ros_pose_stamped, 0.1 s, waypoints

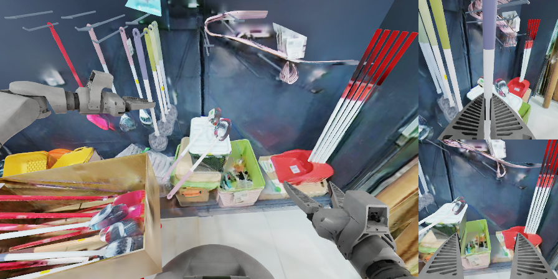R 341 -270 390, 93 -3 -37, -3 -100 1, 119. L 659 259 481, 60 -70 -38, -76 -65 0, 10. Base. Camera 54 26 825, 75 0 -66, 0 -100 0
right_pose: {position: {x: 0.3406, y: -0.2701, z: 0.3897}, orientation: {x: 0.829, y: -0.007, z: 0.559, w: 0.014}}
right_gripper: {position: 0.1188}
left_pose: {position: {x: 0.6595, y: 0.2594, z: 0.4814}, orientation: {x: 0.755, y: -0.347, z: 0.507, w: 0.231}}
left_gripper: {position: 0.0097}
base: {forward: 0.0000, left: 0.0000, turn_left: 0.000}

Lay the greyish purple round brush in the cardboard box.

right_pose: {position: {x: 0.3406, y: -0.2701, z: 0.3898}, orientation: {x: 0.829, y: -0.007, z: 0.559, w: 0.014}}
left_pose: {position: {x: 0.6441, y: 0.2783, z: 0.4918}, orientation: {x: 0.758, y: -0.349, z: 0.500, w: 0.231}}
left_gripper: {position: 0.0000}
